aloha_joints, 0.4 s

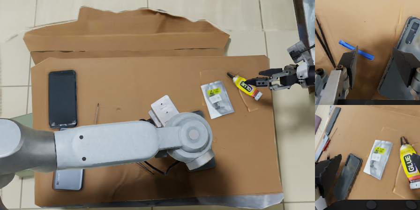R joints 3 26 -59 66 87 -29 -53, 529 -287 104, 29 79 -54, 44 -61 -66, 92. L joints -17 -78 71 -97 -151 -26 -82, 410 -46 58, 23 9 -97, 40 -92 2, 47. Camera 118 16 1211, 32 -4 -95, -14 -99 0
[-0.291, -1.364, 1.244, -1.690, -2.642, -0.446, -1.438, 0.51, 0.046, 0.445, -1.033, 1.144, 1.513, -0.510, -0.928, 1.00]

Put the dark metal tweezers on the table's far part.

[-0.267, -1.259, 1.226, -1.746, -2.668, -0.556, -1.450, 0.49, 0.046, 0.445, -1.033, 1.144, 1.513, -0.510, -0.928, 1.00]
